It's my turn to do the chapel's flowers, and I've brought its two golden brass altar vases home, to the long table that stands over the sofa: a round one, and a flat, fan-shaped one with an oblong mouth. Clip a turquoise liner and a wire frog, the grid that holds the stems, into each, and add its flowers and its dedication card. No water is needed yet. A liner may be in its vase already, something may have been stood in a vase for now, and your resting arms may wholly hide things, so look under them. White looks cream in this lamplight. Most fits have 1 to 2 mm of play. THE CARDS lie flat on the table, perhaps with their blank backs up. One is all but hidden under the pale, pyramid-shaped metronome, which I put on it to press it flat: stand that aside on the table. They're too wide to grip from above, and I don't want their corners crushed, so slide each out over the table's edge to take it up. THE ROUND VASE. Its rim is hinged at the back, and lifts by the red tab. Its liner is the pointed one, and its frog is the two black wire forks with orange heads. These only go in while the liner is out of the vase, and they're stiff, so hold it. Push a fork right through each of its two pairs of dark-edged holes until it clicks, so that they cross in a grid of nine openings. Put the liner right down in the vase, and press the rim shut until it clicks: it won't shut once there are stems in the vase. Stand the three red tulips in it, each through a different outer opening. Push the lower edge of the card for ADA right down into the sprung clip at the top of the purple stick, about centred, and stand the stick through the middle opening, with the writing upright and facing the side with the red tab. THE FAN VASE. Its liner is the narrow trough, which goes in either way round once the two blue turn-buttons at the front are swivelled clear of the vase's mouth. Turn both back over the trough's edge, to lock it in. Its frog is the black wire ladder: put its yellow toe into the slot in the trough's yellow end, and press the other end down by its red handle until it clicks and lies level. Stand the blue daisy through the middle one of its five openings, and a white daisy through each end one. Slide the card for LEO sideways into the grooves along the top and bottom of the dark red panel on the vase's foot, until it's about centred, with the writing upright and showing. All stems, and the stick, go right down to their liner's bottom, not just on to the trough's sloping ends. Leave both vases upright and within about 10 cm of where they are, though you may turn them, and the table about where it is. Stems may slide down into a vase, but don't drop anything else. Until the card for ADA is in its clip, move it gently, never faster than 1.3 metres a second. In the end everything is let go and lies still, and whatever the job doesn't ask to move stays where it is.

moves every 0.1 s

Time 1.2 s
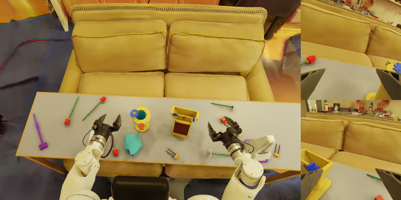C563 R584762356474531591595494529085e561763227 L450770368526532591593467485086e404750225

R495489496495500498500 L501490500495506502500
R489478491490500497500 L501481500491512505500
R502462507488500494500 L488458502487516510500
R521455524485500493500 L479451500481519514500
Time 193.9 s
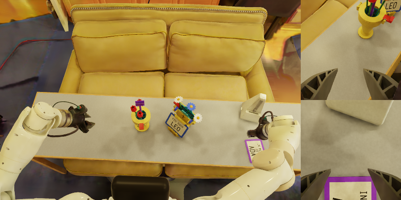C563 R648806349499598521600500504060e603693283 L428749350540586530560500420044e372694254

R502521499
R501515499
R501509499
R501503497
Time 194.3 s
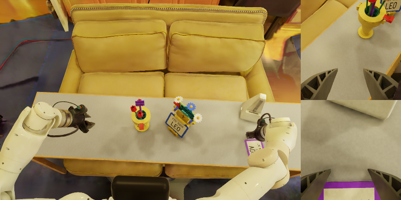C563 R648811349499598521600500504060e602697284 L428749350540586530560500420044e372694254

R501501492
R506500485500508500500
R511501481500515500500e507488489
R509501479500518501500e508488487
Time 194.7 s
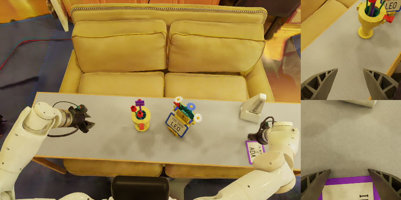C563 R651811344502597522599500490060e605694280 L428749350540586530560500420044e372694254

R510501476498518500500
R507501477499518500500
R504501479500518500500
R501501478500518501500
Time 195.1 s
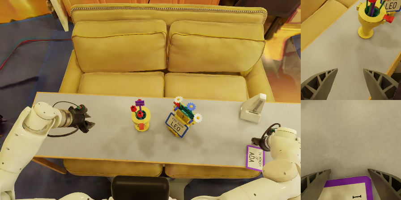C563 R654812334509598520593499463060e608691271 L428749350540586530560500420044e372694254

R500500479500517501500
R499500480500516501500
R498501480500516501500
R497501488500509501500
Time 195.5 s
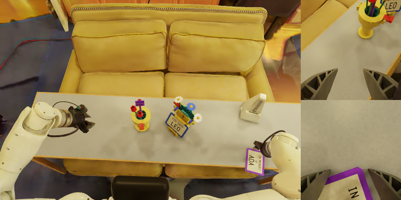C563 R655811326513598517582500443060e611691262 L428749350540586530560500420044e372694254

R496501496
hold
R499501498
R499501498
R499501498
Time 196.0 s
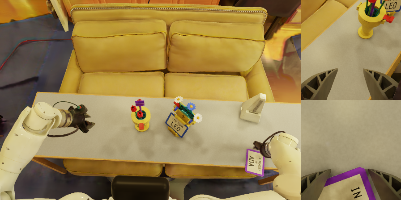C563 R654811326512598518582500442060e612691261 L428749350540586530560500420044e372694254

hold
hold
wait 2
R501490501
R502479502
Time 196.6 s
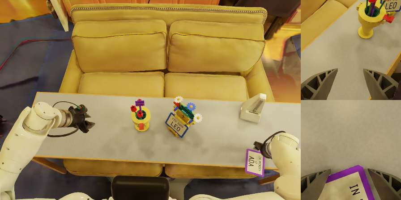C563 R654809325512598516582499443060e612694256 L428749350540586530560500420044e372694254

R499469489515502499466
R495464472530503499466
R492463463540515502479e450614347
R506449453543527503500e427583363
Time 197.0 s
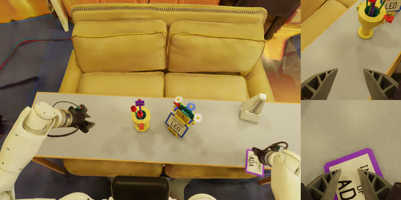C563 R646804319508591541578520441026e605717223 L428749350540586530560500420044e372694254

R515456433539533507500e416550383
R507471429535530511500e417524410
R496492443528522515500
R488503457527517517500
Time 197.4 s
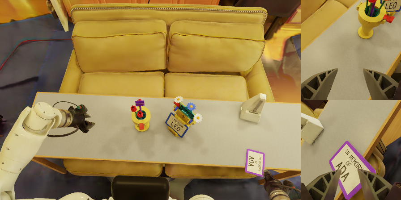C563 R646795297517567572550557435026e576730192 L428749350540586530560500420044e372694254

R491514462526516519500
R490522466525514521500e474512495
R491525480526512523500e491516507
R491529486525510524500
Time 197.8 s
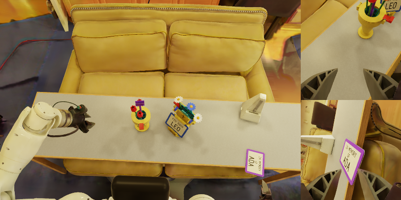C563 R640802285518534592514592463026e565737192 L428749350540586530560500420044e372694254

R493530500525505519500
R496528511526502513500
R499522518520501507500
R501517520514500502500
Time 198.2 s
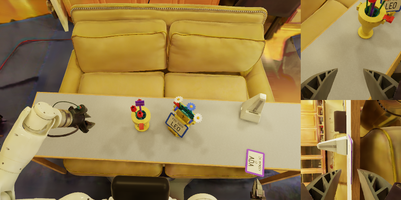C563 R638810291517503599500600497026e573749209 L428749350540586530560500420044e372694254

R503507512507500499500
R503505503
R502502497
R502501497
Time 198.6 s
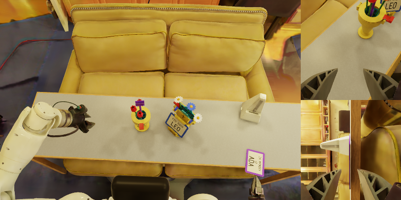C563 R638811293516499599500600501026e577752217 L428749350540586530560500420044e372694254

R502501497
R502501498
hold
hold
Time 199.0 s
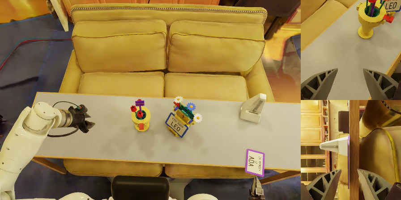C563 R639812292517500599500600500026e577752217 L428749350540586530560500420044e372694254

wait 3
R501500509
R502500518
R503498524
R504497524
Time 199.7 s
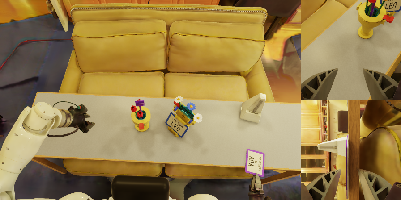C563 R640812299517500599500600500026e577753219 L428749350540586530560500420044e372694254

R503497518
R502497512
R502499506500500500474
R501499503501500500474
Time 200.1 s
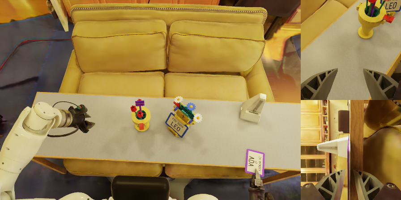C563 R641811303517499599501600501008e577753221 L428749350540586530560500420044e372694254

R501500501500500500488
R500501500
hold
hold
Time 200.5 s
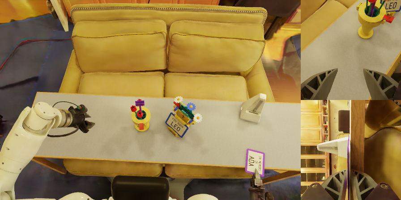C563 R641811304517500599501600500003e577753220 L428749350540586530560500420044e372694254

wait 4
R500490500
R500480500
R483464507508491492498
R466454514515483484498
